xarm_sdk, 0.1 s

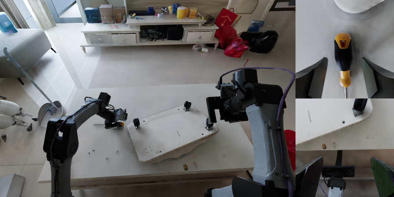R 273 -357 296, 44 -1 -90, -1 -100 1, 87. L 454 152 30, 7 -51 -85, -98 11 -15, 63. Camera -47 -39 800, 68 -2 -73, -5 -100 -1
right.set_servo_cartesian([272.8, -357.1, 295.7, 179.4, -26.1, -0.1])
right.set_gripper_position(850)
left.set_servo_cartesian([454.4, 151.8, 30.2, -170.3, -29.8, -101.2])
left.set_gripper_position(612)

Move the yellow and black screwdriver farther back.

right.set_servo_cartesian([272.7, -357.0, 295.8, 179.4, -26.1, -0.1])
left.set_servo_cartesian([455.3, 153.7, 23.6, -170.0, -29.4, -99.7])
left.set_gripper_position(608)
